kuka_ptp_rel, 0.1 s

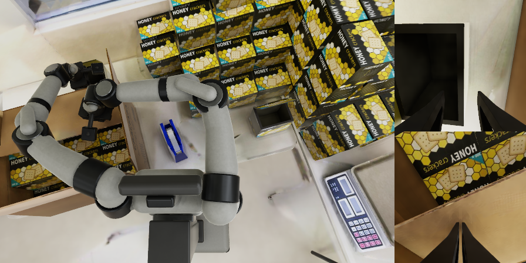R joints -97 -3 -71 -95 6 7 -77, 270 260 294, 0 9 -100, 13 99 9, 3. L joints -74 57 -81 -68 16 10 -57, 487 406 152, 14 -4 -99, -96 -25 -13, 35. Camera -63 -99 1176, 30 3 -95, -1 -100 -3

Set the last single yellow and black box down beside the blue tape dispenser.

R: PTP_REL {A1 0.05, A2 -0.24, A3 0.01, A4 0.44, A5 0.16, A6 -0.34, A7 -0.64}
R: GRIP(3.5)
L: PTP_REL {A1 0.02, A2 -0.04, A3 0.05, A4 0.07, A5 -0.02, A6 -0.01, A7 -0.04}
L: GRIP(35.7)
